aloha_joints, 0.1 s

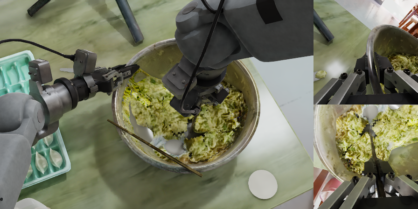R joints -130 -72 64 93 37 -19 -42, 482 -138 174, 11 -10 -99, 84 55 4, 6. L joints 20 -68 29 -48 -61 16 39, 627 -26 110, 35 -84 -41, -66 -53 53, 11. Camera 114 59 1065, 39 -11 -91, -26 -97 0
[0.348, -1.188, 0.501, -0.836, -1.069, 0.286, 0.685, 0.11, -2.268, -1.263, 1.114, 1.615, 0.648, -0.335, -0.729, 0.06]

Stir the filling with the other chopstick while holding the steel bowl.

[0.348, -1.188, 0.501, -0.836, -1.069, 0.286, 0.685, 0.00, -2.272, -1.267, 1.100, 1.599, 0.641, -0.339, -0.731, 0.00]
